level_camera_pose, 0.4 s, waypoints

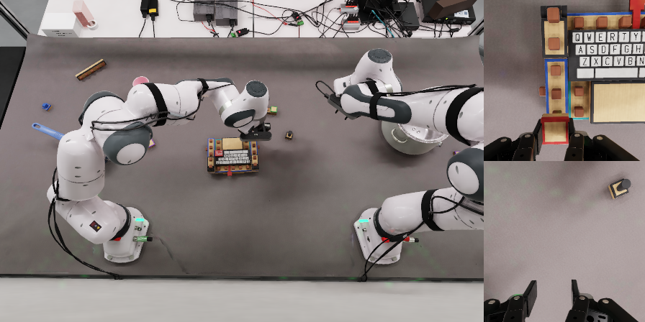R 408 1041 587, 0 100 0, -74 0 68, 44. L 40 1127 530, 0 100 0, -100 0 -4, 31. Camera 1214, -1 94 34, 100 1 0
R602760397500600500426500568044 L510782383500600500400500496031

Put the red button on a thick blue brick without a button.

R602760397500600500426500568043 L510785382499600500400499496000
